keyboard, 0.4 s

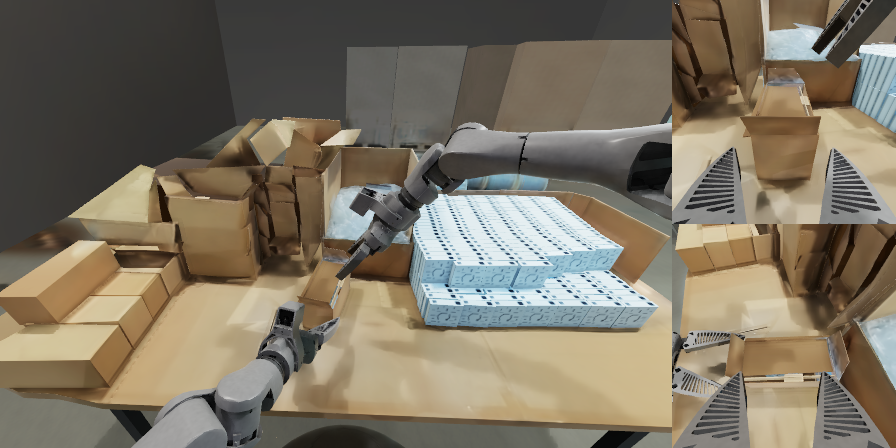R 29 453 570, -52 84 17, 31 0 95, 98. L -57 568 490, 24 44 87, 96 0 -27, 118. Base. Camera 649, 0 51 86, 100 0 0

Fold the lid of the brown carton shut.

R> d17 r17 s4 z11 L> a11 r34 s49 z2
